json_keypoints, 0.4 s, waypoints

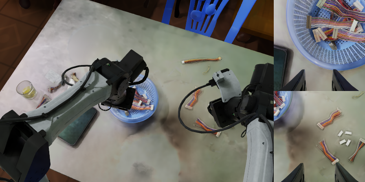R 263 -256 212, 39 21 -89, 43 -90 -2, 38. L 302 33 121, 15 4 -99, -19 -98 -7, 33. Camera 0 -42 872, 42 2 -91, 4 -100 0
{"right": {"points": [215.5, -280.7, 319.6, 250.3, -229.3, 212.8, 275.5, -281.8, 211.7]}, "left": {"points": [284.2, 28.7, 239.1, 297.3, 7.0, 118.9, 307.5, 59.3, 122.4]}}

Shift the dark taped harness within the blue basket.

{"right": {"points": [216.3, -279.6, 320.6, 250.1, -229.5, 213.0, 275.4, -281.6, 212.3]}, "left": {"points": [287.7, 4.2, 209.1, 300.8, -12.2, 88.5, 309.9, 34.7, 92.7]}}
